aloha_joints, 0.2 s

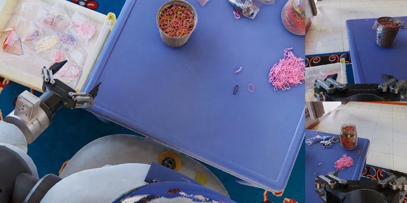R joints -110 77 72 137 18 -34 -39, 303 -330 584, 79 21 -58, 26 -96 0, 104. L joints 130 -26 -28 -127 -43 -13 -30, 252 291 456, 79 -12 -60, -15 -99 0, 103. Camera 113 39 1391, 15 7 -99, 41 -91 0
[2.271, -0.451, -0.497, -2.222, -0.753, -0.234, -0.524, 0.99, -1.923, 1.352, 1.265, 2.386, 0.312, -0.585, -0.681, 1.00]

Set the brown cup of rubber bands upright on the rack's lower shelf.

[2.120, -0.457, -0.418, -2.244, -0.757, -0.146, -0.525, 1.00, -1.923, 1.352, 1.265, 2.386, 0.312, -0.585, -0.681, 1.00]
